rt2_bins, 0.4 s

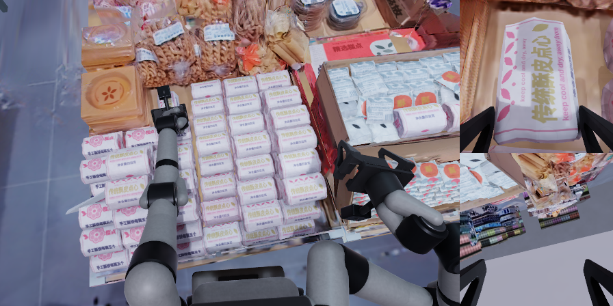R 278 -254 512, 92 0 -39, 13 95 29, 89. L 688 214 63, 67 13 -73, 17 -99 -2, 76. Camera 13 20 1103, 43 -1 -90, -7 -100 -2

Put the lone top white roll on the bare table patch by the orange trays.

0 128 128 128 128 128 128 2 127 127 127 127 128 128 0
